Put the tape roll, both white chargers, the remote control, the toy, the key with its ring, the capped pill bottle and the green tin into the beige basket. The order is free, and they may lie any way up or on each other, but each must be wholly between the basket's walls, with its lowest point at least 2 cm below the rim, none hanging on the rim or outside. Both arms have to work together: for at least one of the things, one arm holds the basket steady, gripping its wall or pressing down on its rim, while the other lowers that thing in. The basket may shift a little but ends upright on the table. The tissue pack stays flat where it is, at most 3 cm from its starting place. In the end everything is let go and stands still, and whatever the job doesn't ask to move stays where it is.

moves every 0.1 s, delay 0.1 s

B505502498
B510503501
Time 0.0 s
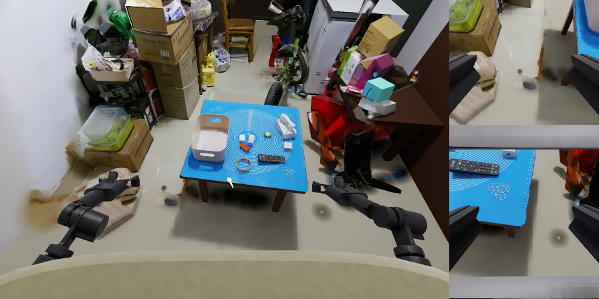C550 R606699371500570572600499501079e608638239 L398693374499566575600501501079e394638238 E500550

B514504501
B517505501
B518506502
B518506502
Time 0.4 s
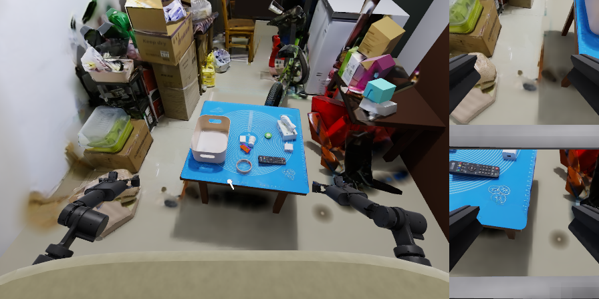C551 R606700368501570572600499501079e608640235 L398694372499566575600501500079e394639236 E500550

B519506502
B519506502
B519506503
B518506503
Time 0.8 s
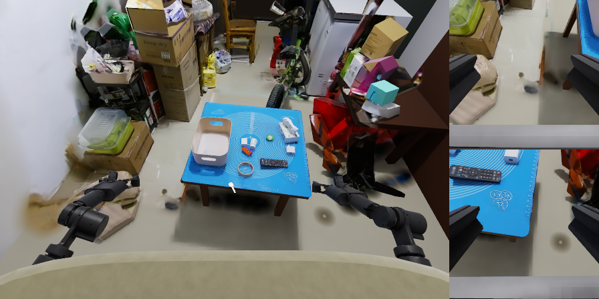C550 R605697370500570572600499501079e607637237 L396691373499566575600501501079e392637237 E500550

B518506503
B518506503
B518506502
B518506502
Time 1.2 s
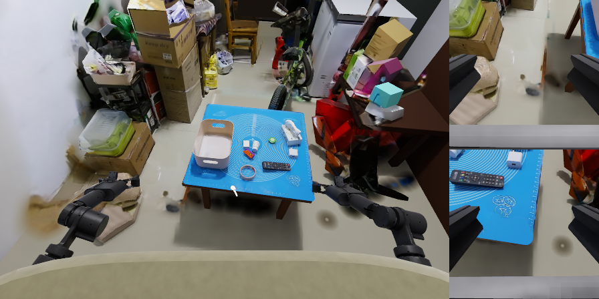C550 R605699369501570572600499501079e606639236 L397693373499566575600501500079e392639237 E500550

B518506502
B518506503
B518506503
B519506503
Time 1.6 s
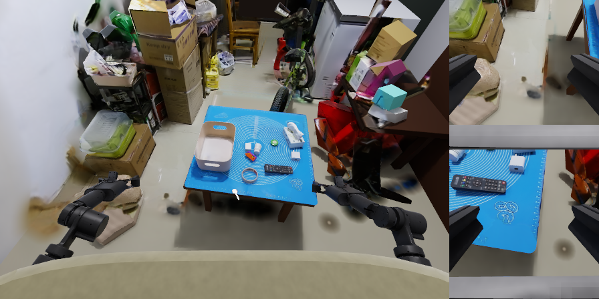C550 R606698367501570572600499500079e607638234 L398692371499566575600501500079e393637235 E500550

B519506503
B519506502
B518506502
B518506502
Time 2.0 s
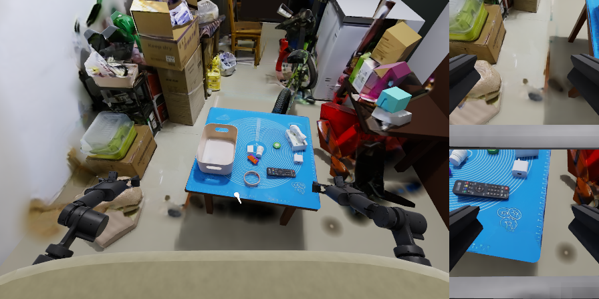C550 R601698372501570572600499500079e601638239 L393693378499566575600501500079e387638242 E500550

B518506503
B518506503
B518506503
B518506503
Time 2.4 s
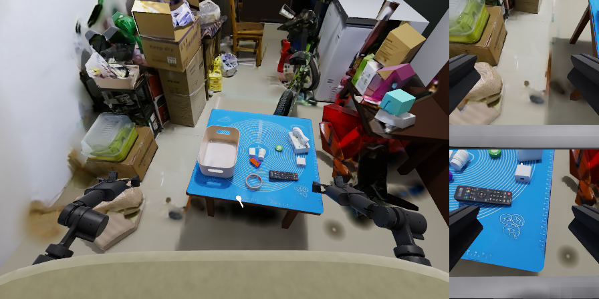C551 R605695367501570572600499500079e606635235 L397690371499566575600501500079e392635235 E500550

B519506503
B519506502
B519506502
B518506503
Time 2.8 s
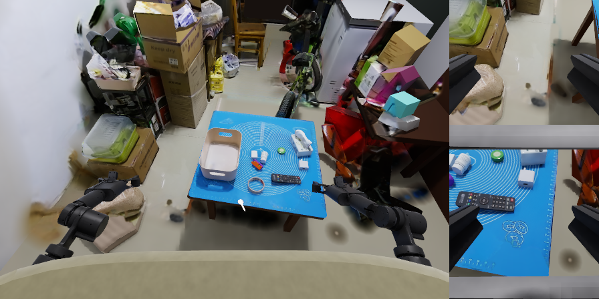C550 R605699371500570572600499501079e607638238 L397693374499566575600501501079e393638238 E500550

B518506503
B518505503
B518505502
B518506502
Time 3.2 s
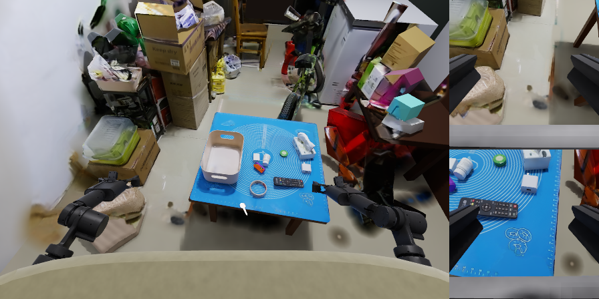C551 R609700369500570572600499501079e611640236 L401695372499566575600501501079e397640236 E500550

B518506502
B519506503
B519506503
B519506503
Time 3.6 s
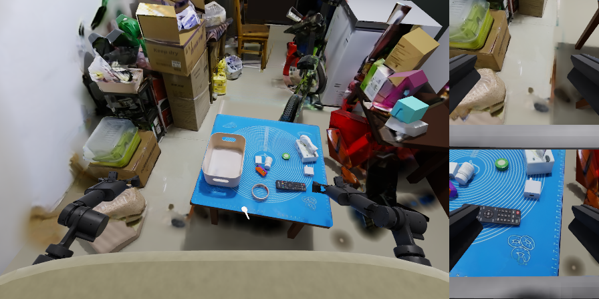C550 R602700369500570572600499502079e605640236 L394694371498566575600501501079e391639235 E500550

B519506503
B518506503
B518506503
B518506502
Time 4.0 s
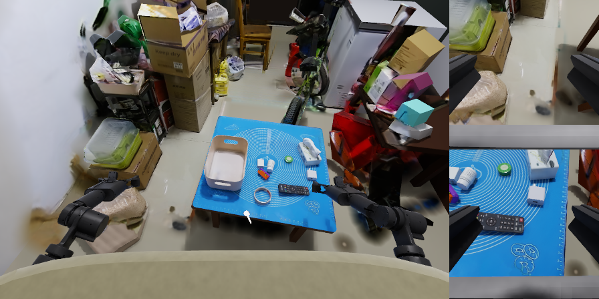C550 R609698372501570572600499500079e609638239 L401692378500566575600501499079e395637242 E500550

B518506502
B518506502
B518506503
B518506503
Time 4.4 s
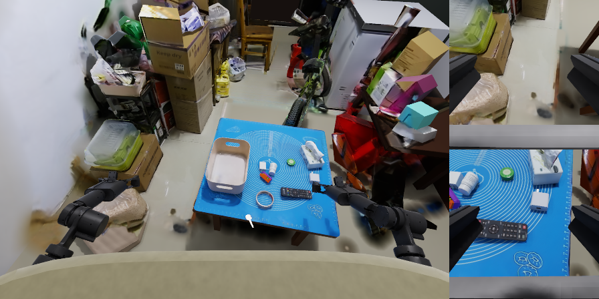C550 R604694367501570572600499499079e604634234 L396689373500566575600501499079e390634237 E500550

B519506503
B519506502
B519506502
B519506503
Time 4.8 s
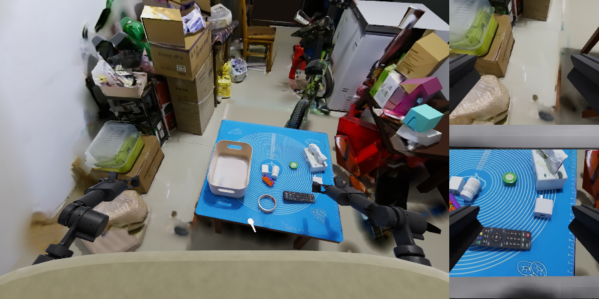C551 R604699368501570572600499500079e605639235 L396694373499566575600501500079e391639237 E500550

B518505503
B518505503
B518505502
B518506502
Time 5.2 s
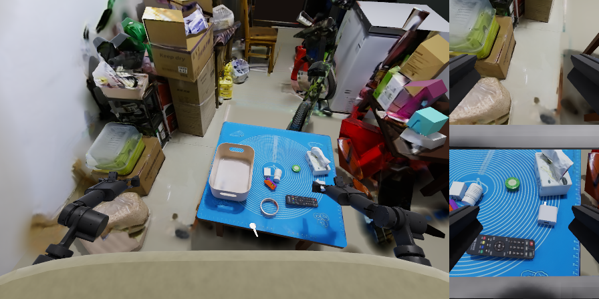C551 R601703371501570572600499501079e603642238 L393697374499566575600501500079e389642238 E500550

B518506502
B518506503
B518506503
B519506503
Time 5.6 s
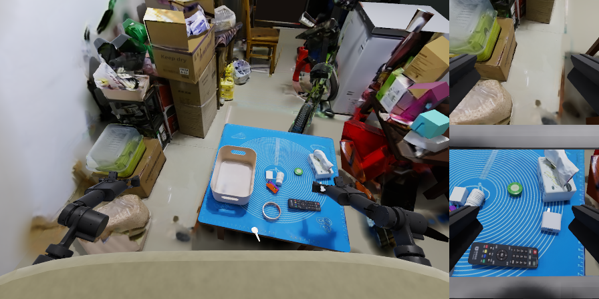C550 R607703368501570572600499500079e608642235 L398697372499566575600501500079e394642236 E500550

B519506503
B519506502
B518506502
B518506503
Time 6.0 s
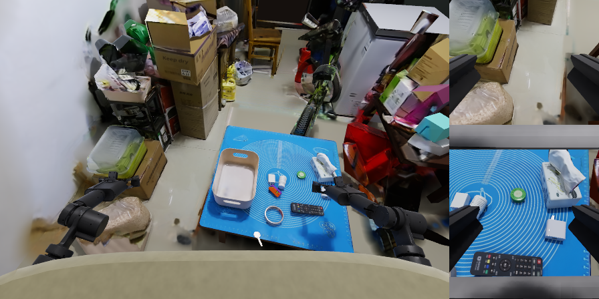C551 R599703370502570572600499499079e598643237 L390698377500566575600501499079e384643241 E500550

B518506503
B518506503
B519506503
B519506502
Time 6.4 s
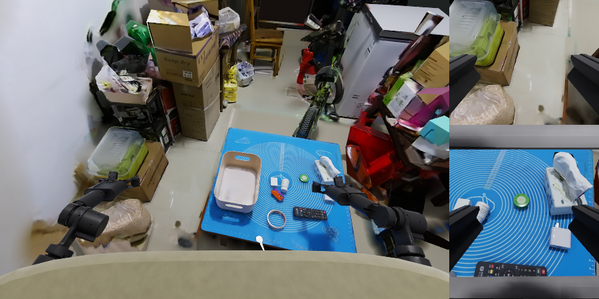C550 R605697369501570572600499500079e607637236 L397691373499566575600501500079e392637237 E500550

B519506502
B518506502
B518506503
B518506503
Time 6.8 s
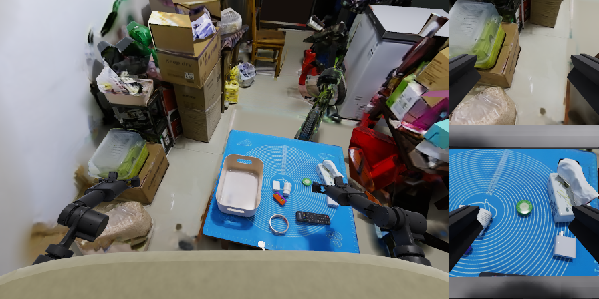C551 R604699370501570572600499501079e606639238 L396693374499566575600501500079e392639238 E500550

B518506503
B519506502
B519505503
B519505503
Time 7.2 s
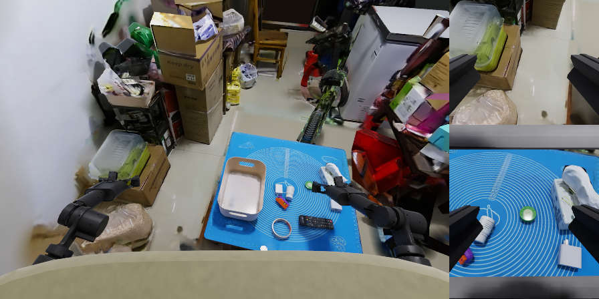C551 R606700367500570572600499501079e608640234 L398694370499566575600501501079e394639234 E500550

B518505502
B518506502
B518506502
B518506503
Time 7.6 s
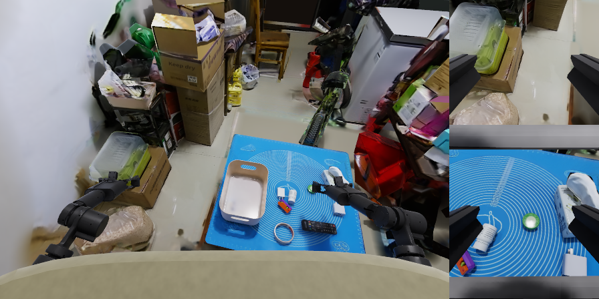C549 R607695372501570572600499499079e607635239 L398690378500566575600501499079e393635242 E500550

B518506503
B518506503
B518506503
B519506502
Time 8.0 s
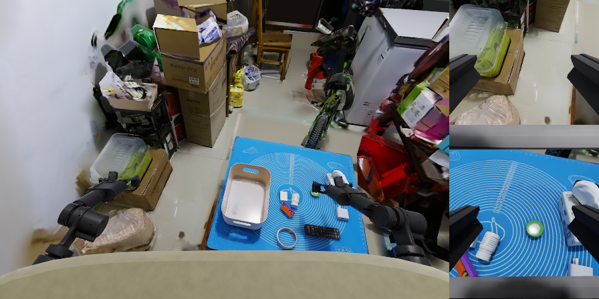C550 R605699373502570572600499499079e605639240 L397693380500566575600501499079e391639244 E500550

B519506502
B519506502
B518506503
B518506503
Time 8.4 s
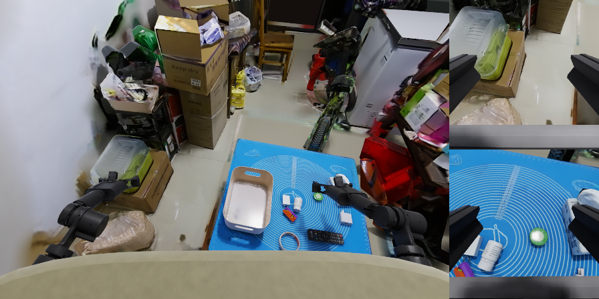C549 R604695374501570572600499500079e605635241 L396689378499566575600501500079e391635242 E500550

B518506503
B518506503
B519506503
B519505502
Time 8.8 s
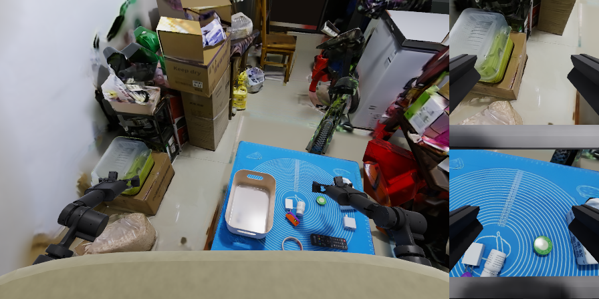C550 R605699372500570572600499501079e608639239 L397693374498566575600501501079e394639238 E500550

B519505502
B519505502
B518506503
B518506503
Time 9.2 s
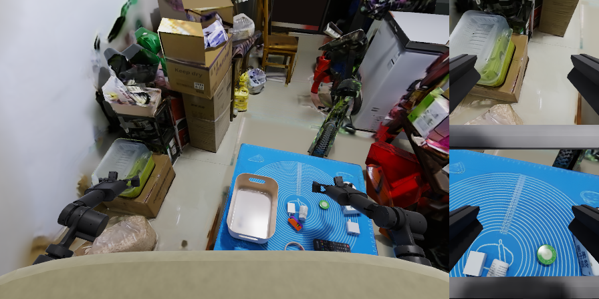C550 R608701372500570572600499501079e610640239 L399695374498566575600501501079e396640238 E500550

B518506503
B518506503
B518506503
B518506502
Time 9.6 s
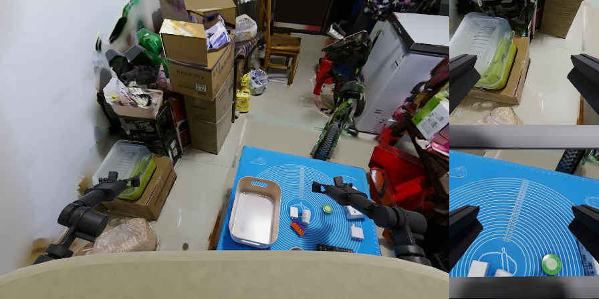C550 R604700369500570572600499501079e606639236 L396694372499566575600501501079e392639237 E500550

B519506502
B519506502
B514504502
B509503501
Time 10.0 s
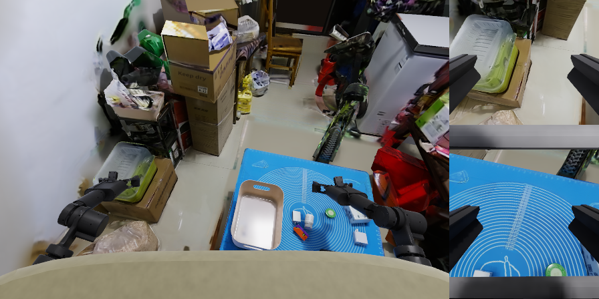C551 R607701369500570572600499501079e610641235 L399696371499566575600501501079e395641235 E500550

hold
hold
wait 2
L510504495499502500500e503500498
L538515483495508502500e513502494
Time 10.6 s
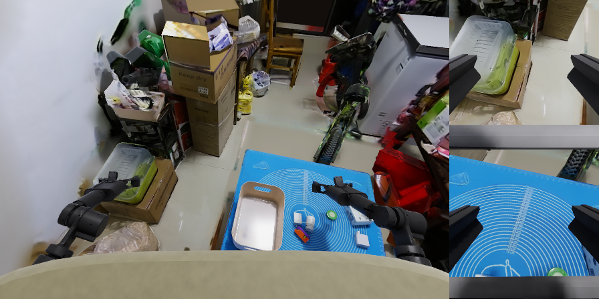C550 R606698372499570572600499502079e610638240 L399693373498566575600502501079e397638236 E500550

L571525466491516503500e524503490
L596527451489523503500e533502484
L612523441489527502500e539500482
L617512436491528501500e541498481
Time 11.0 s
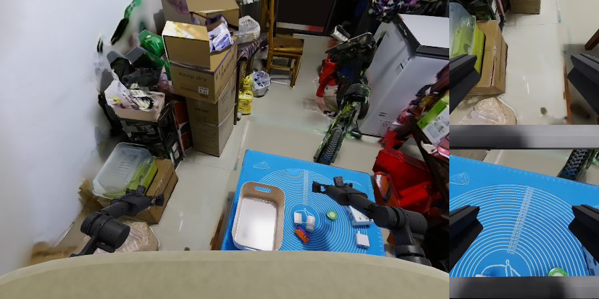C550 R606698372499570572600499502079e610638240 L439704353517577561594505467079e409638231 E500550

L609499438493528500500e541495482
L593490445496525499500e536494485
L571487458498519498500e528494488
L540491475499511499500e517496493
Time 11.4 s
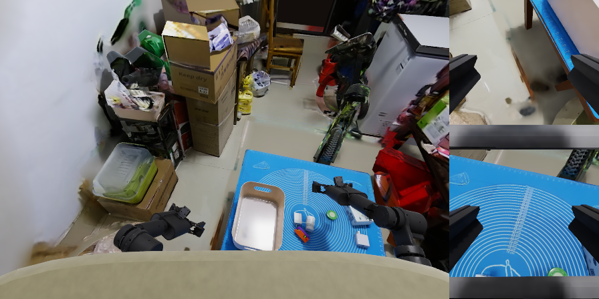C550 R606698372499570572600499502079e610638240 L480702330538581545575501434079e423637225 E500550

L514496490499504500500e506498498
L502499498
hold
hold
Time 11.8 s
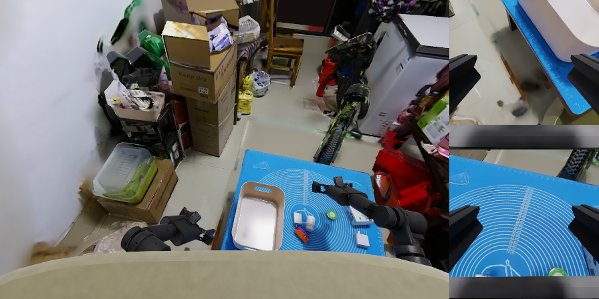C550 R606698372499570572600499502079e610638240 L484701328540581543573500431079e427636224 E500550

hold
L502501499500501500500e500500500
L508503497500505500500e499500503
L516505494500510500500e499501509
L523508492500514499500e498501513
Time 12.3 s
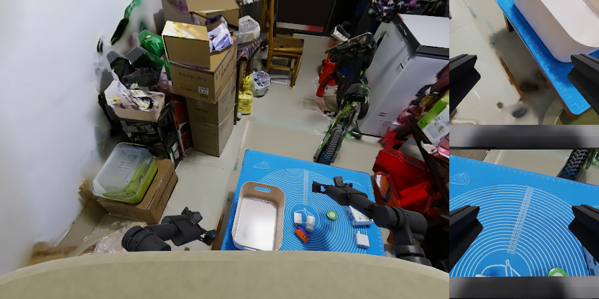C550 R606698372499570572600499502079e610638240 L488702327543581540567501426079e426636227 E500550

L528509489500517499500e497502517
L531509486500520499500e497502520
L531509484501522498500e497501522
L531507484501523496500e496500524
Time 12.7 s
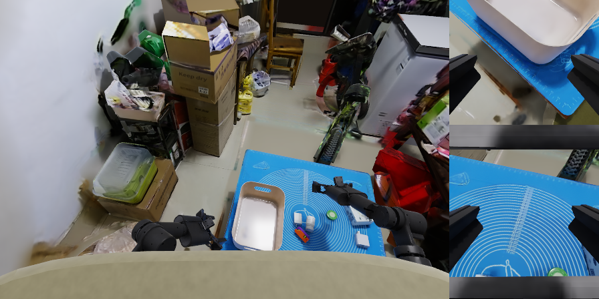C550 R606698372499570572600499502079e610638240 L499705322553580528545501411079e425637233 E500550

L529505483501523496500e496500526
L527501483502522494500e496499526
L524499484502521494500e496498525
L521497487502519493500e496497526
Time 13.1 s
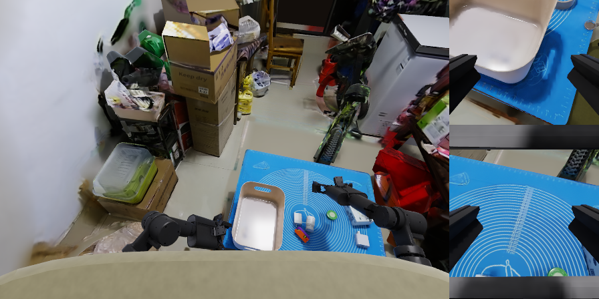C550 R606698372499570572600499502079e610638240 L512707314566575509511502401079e423637243 E500550

L518495489503517493500e496496524
L514493491503514493500e497496520
L512492493502512493500e497496518
L509493495502509494500e498496516
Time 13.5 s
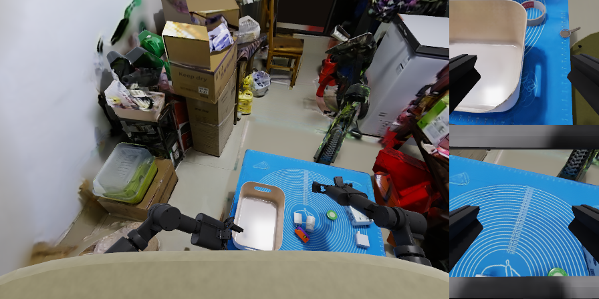C550 R606698372499570572600499502079e610638240 L519705310574567495487507401079e422635253 E500550

L506494497502507496500e498497511
L503496499501504498500e500498508
L501498501e500499503
hold
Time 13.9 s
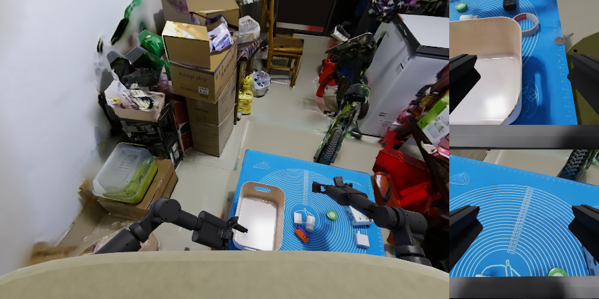C550 R606698372499570572600499502079e610638240 L521703309576564490479511403079e421634257 E500550

hold
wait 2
R502504499498499499500e501500503
R508516497494496496500e504499510
R515530494489493493500e507498520
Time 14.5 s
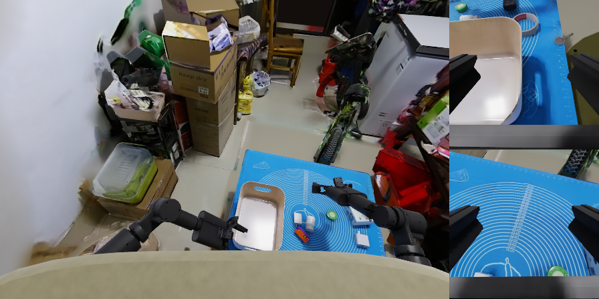C550 R607700372499572570600497504079e610638241 L521703309576564490479511403079e421634257 E500550

R521538490484491492500e510496528
R525541485480488492500e512494535
R526538481479486492500e513491538
R525532477479485494500e513489538
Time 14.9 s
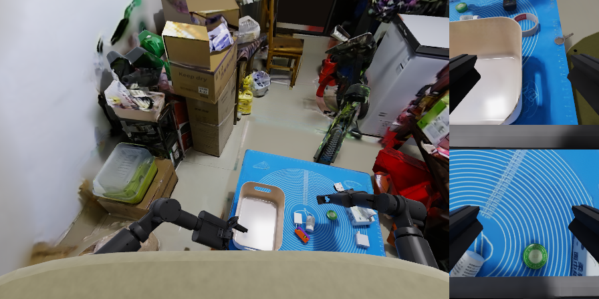C550 R616717366500587549597488523079e614636253 L521703309576564490479511403079e421634257 E500550

R522523475479485497500e513487537
R516515475481487500500e513486534
R512507478485489502500e511487528
R508502482489491502500e508489520
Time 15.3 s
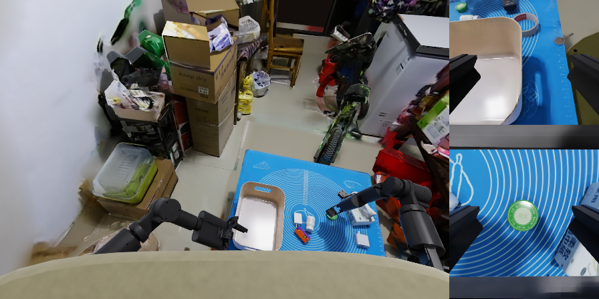C550 R625727353495598517587496549079e619630268 L521703309576564490479511403079e421634257 E500550

R504500490494495502500e505493512
R501499497e502497505
hold
hold
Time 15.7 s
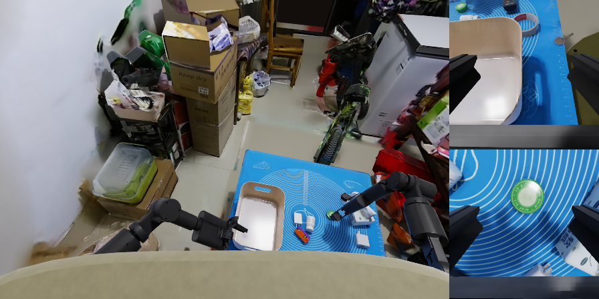C550 R626728351493599512585500553079e621628273 L521703309576564490479511403079e421634257 E500550

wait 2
R499505503500500500494 L501505501500500500494
R499511505500500500494 L503511502500499500494
R499512506500500500494 L503512503499499500489
R498512506 L503512502499499500489e489497515
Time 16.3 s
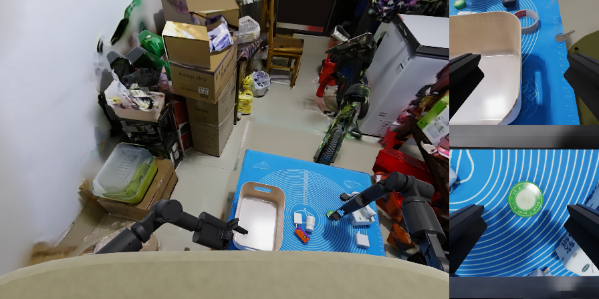C550 R626730352492599512585500552072e620627275 L522707309576564490479510403073e421634258 E500550

R498508505 L502507503500499500489e485498515
R499508503 L501508502501500500489
R499512502 L504511500500500500489
R499513501 L506512500500500500489
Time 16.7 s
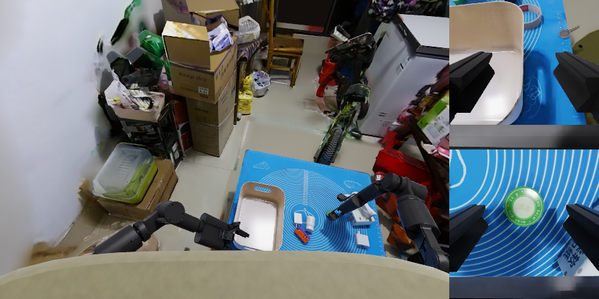C550 R626736354492599512585500552071e619625279 L523712309576564490479510403053e418633264 E500550

R499513502 L506511501500500500489e499495514
R499508501 L503507500500500500489e494496514
R499503502500500500494 L501504501500500500489
R500504501500500500494 L502504501500500500489
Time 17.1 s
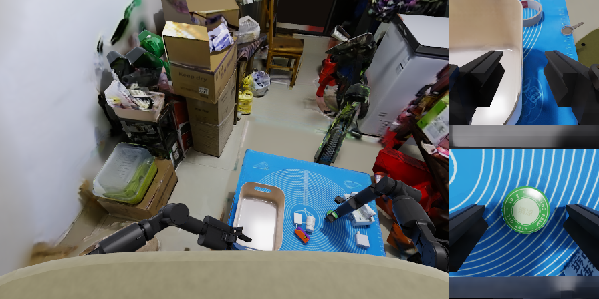C550 R625740354492599511585501553071e618624281 L524715310576564491480510403038e418631267 E500550

R500502501500500500489 L501502501500500500489
R500500501500500500489 L500500500500500500489
R500500501500500500489 L500500500500500500489
R500500500500500500489 L500500500500500500489
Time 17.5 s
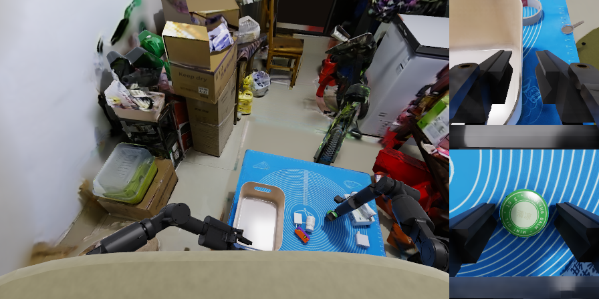C550 R625740354492599511585501552054e618623283 L525716310576564491479510403021e419631268 E500550

R500497500500500500489 L500499500500500500490
R500494499500500499489 L500499500500500500493
R500490499500500500489 L500500500500500500494e492498507
R500487500500500500489 L500500500500500500495e491497509
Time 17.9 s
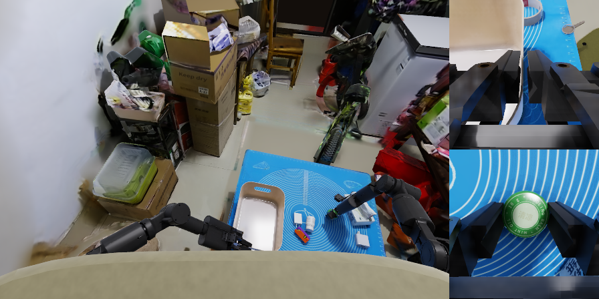C550 R625738355493599512585500553042e618624281 L525716310577564491479511403003e419631268 E500550

R500487500500500500494
R500487499500499500494
R500487499500500500494
R500488499500500500504 L500500500499499500504
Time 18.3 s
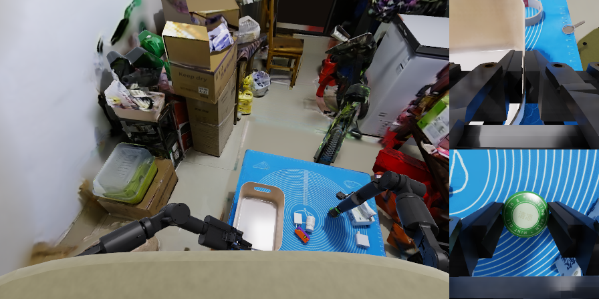C550 R625732355493599512585500553042e619625279 L525716310576564491479511403002e417630270 E500550

R500489500 Le493497508
R500494500 Le492497509
R500495500
R500493500
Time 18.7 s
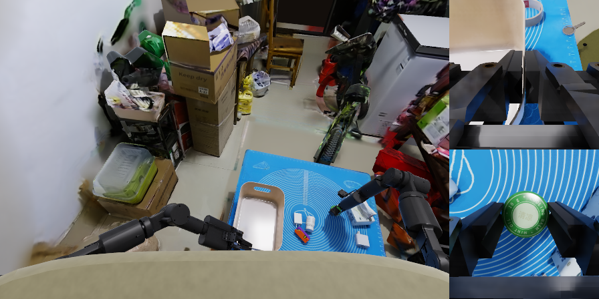C550 R625729355493599512585500553042e620626277 L525715310577564491480511403002e416630271 E500550

R500492500
R500493499
R500493500
R500494500
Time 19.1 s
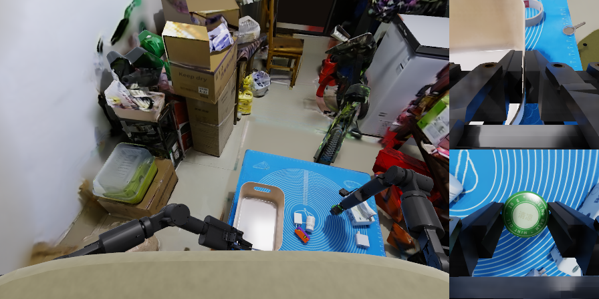C550 R625725355493599512585500553042e620626276 L525716310577564491480511403002e415630272 E500550

R500495500
R500496500
R500496500 Le497498505
R500496500 Le497498505
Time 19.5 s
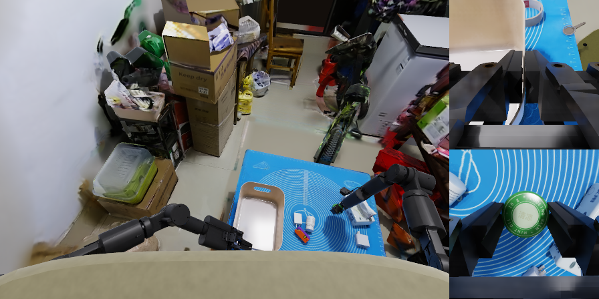C550 R625723355493599512585500553042e621627276 L525716310577564491480511403002e415630272 E500550

R500496500
R500496500
R500497500
R500497500
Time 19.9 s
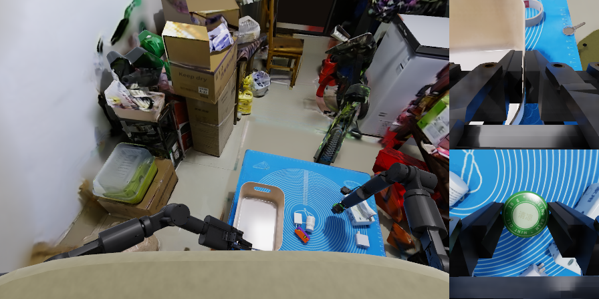C550 R625722355493599512585500553042e621627276 L525715310577564491480510403002e414629273 E500550

R500497500
R500496500
R499496500
R500497500
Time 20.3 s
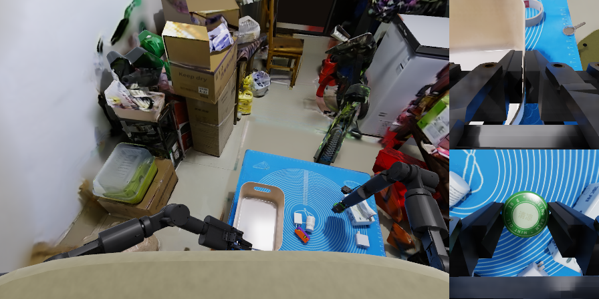C550 R625720355493599512585500553042e621627275 L525716310577564491480511403002e414629273 E500550

R500497500
R500497500
hold
hold
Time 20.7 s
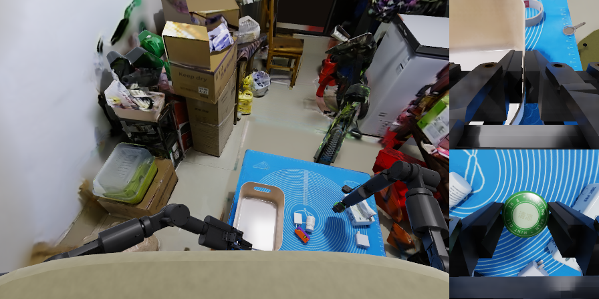C550 R625719355493599512585500553042e621627275 L525716310577564491480511403002e414629273 E500550

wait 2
R487499498499497500500e494501501
R454497492497487500500e480505500
R416490484496475501500e463508498
R390478478497468501500e449509496
